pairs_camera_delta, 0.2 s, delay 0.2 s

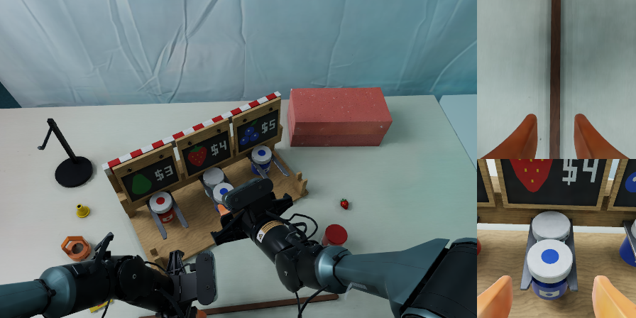R -3 87 712, -43 -31 85, 87 -40 29, 63. L -72 270 653, 43 50 75, 11 80 -59, 29. Camera 746, 0 -60 -80

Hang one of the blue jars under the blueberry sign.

R: position x=-4 y=-2 z=-1 rotation rx=-0.1 ry=-0.4 rz=+0.2 grip=+1 | L: position x=+0 y=+0 z=+0 grip=+1
